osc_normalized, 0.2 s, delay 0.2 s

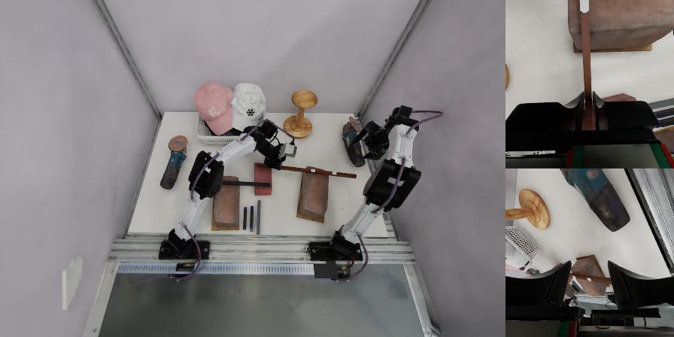R 394 -431 167, 43 12 -90, -59 -71 -38, 76. L 355 -93 87, -16 -71 -69, -98 21 1, 14. Camera -178 15 964, 51 2 -86, 1 -100 -1

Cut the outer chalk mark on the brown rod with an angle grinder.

[0.110, -0.055, -0.060, -0.039, -0.075, 0.142, -0.81, 0.000, 0.000, -0.002, 0.000, 0.000, 0.000, 1.00]
